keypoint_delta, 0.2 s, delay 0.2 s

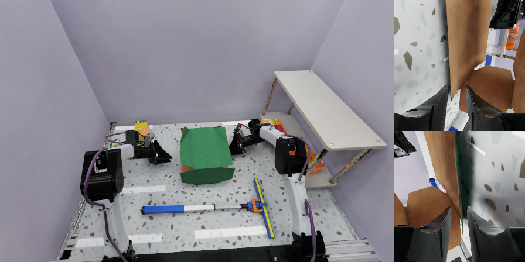R 165 778 573, -90 43 -3, 44 90 -2, 22. L -144 744 514, 81 46 36, 48 -88 6, 27. Camera 812, 0 73 69, 100 0 0

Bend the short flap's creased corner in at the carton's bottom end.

R538468435492456529481469528 L500500500502496500498504500
